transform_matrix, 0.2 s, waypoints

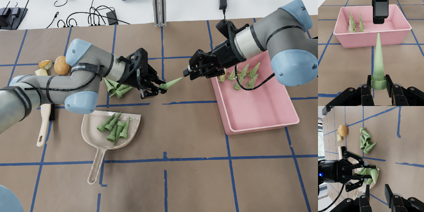R 542 -95 236, -1 73 -69, 0 -69 -73, 32. L 542 -4 157, 1 -73 -68, -100 -1 0, 31. Camera 177 -14 797, 42 3 -91, -2 -100 -5
right matrix: 1.000 0.004 -0.008 0.542 0.009 -0.687 0.727 -0.095 -0.003 -0.727 -0.687 0.236; gripper: 0.032
left matrix: 0.008 -1.000 0.008 0.542 -0.685 -0.012 -0.729 -0.004 0.729 0.000 -0.685 0.157; gripper: 0.031

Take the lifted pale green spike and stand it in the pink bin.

right matrix: 1.000 0.007 -0.008 0.542 0.010 -0.686 0.727 -0.094 0.000 -0.727 -0.686 0.236
left matrix: 0.007 -1.000 0.008 0.542 -0.684 -0.010 -0.729 -0.005 0.729 0.000 -0.684 0.158; gripper: 0.000
